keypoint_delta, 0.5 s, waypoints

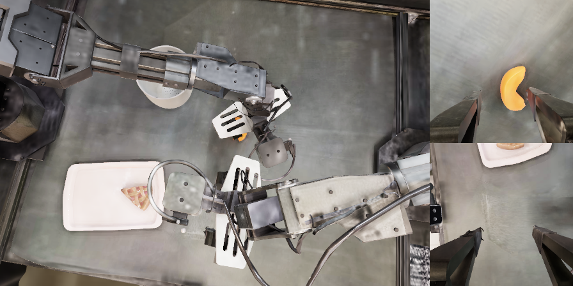R -2 528 13, -39 92 -1, 19 9 98, 52. L 72 659 204, 4 100 -1, -91 3 -42, 47. Camera 698, 0 97 24, 100 0 0

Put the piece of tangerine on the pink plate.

R552481491508498480500505489 L498514500497499503489503499
